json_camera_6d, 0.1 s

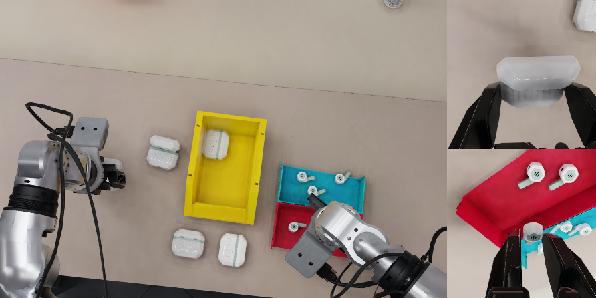R 170 124 940, 11 8 99, -76 -63 14, 16. L -200 50 974, 15 13 98, 99 6 -16, 53. Camera 1005, 0 -29 -96
{"right": {"position": [0.170, 0.124, 0.940], "rotation": [-0.639, 0.769, 0.010, -0.761, -0.634, 0.140], "gripper": 0.016}, "left": {"position": [-0.200, 0.050, 0.974], "rotation": [0.083, -0.990, 0.115, 0.985, 0.064, -0.159], "gripper": 0.053}}

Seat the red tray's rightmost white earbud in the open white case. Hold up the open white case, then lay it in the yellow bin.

{"right": {"position": [0.160, 0.118, 0.926], "rotation": [-0.713, 0.695, -0.092, -0.701, -0.707, 0.094], "gripper": 0.009}, "left": {"position": [-0.173, 0.052, 0.959], "rotation": [0.176, -0.984, -0.028, 0.935, 0.176, -0.308], "gripper": 0.046}}
